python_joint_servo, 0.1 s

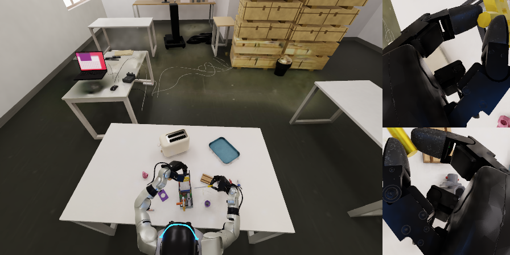R joints -17 -41 1 20 2 12 43, 326 -172 88, -16 84 -51, 99 14 -6, 11, tips 6 77 128, 5 96 125, -40 44 61. L joints -56 34 -37 4 5 28 -39, 345 13 174, -28 -42 -86, -82 58 -1, 11, tips -1 -78 128, -1 -93 130, -41 -42 56. Camera -64 -54 1088, 67 3 -74, 4 -100 0
right.servo_j([-0.296, -0.712, 0.025, 0.341, 0.038, 0.202, 0.745])
right.gripper.move(0.011)
right.move_thumb(0.006, 0.077, 0.128)
right.move_index(0.005, 0.096, 0.125)
right.move_middle(-0.040, 0.044, 0.061)
left.servo_j([-0.977, 0.593, -0.647, 0.074, 0.093, 0.494, -0.675])
left.gripper.move(0.011)
left.move_thumb(-0.001, -0.078, 0.128)
left.move_index(-0.001, -0.093, 0.130)
left.move_middle(-0.041, -0.042, 0.056)

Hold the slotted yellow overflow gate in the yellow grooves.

right.gripper.move(0.000)
left.servo_j([-0.954, 0.628, -0.625, -0.140, 0.063, 0.675, -0.709])
left.gripper.move(0.000)
